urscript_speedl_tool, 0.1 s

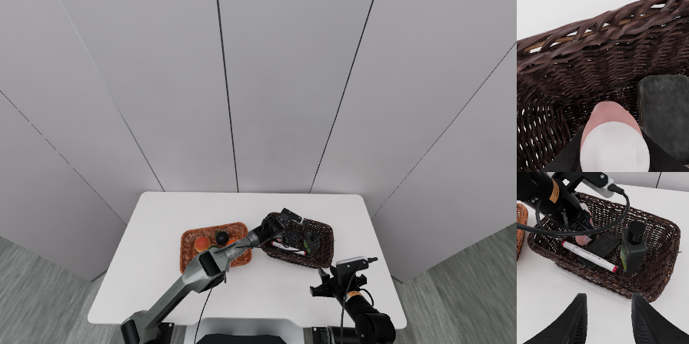R 219 729 226, -16 65 74, 98 1 21, 32. L 111 924 456, 23 90 36, 84 0 -54, 30. Camera 1000, 0 75 66, 100 -1 0

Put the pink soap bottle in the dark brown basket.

speedl(in_tool([0.000, 0.000, 0.000, 0.00, 0.00, 0.00]), a=5) # right
rq_move(172) # right
speedl(in_tool([0.000, 0.000, 0.000, 0.00, 0.00, 0.00]), a=5) # left
rq_move(255) # left
